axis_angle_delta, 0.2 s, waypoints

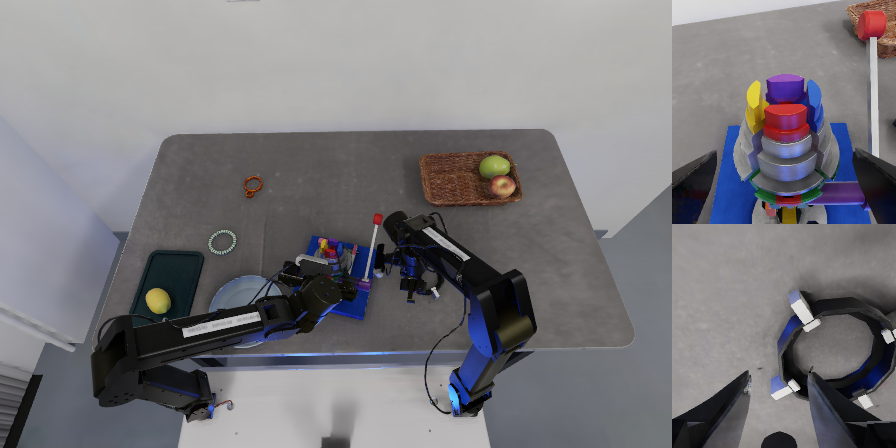R 273 -219 80, -1 -18 -98, 97 -24 3, 35. L 263 5 199, 84 -23 -49, -27 -96 0, 84. Camera -121 -34 986, 53 2 -85, -1 -100 -3

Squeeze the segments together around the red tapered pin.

right position: -0.1 -1.1 -0.7; rotation: -0.84 0.48 0.24 4.8; gripper: 2.4
left position: 0.0 0.0 0.1; rotation: 0.62 -0.32 0.72 0.3; gripper: 8.5
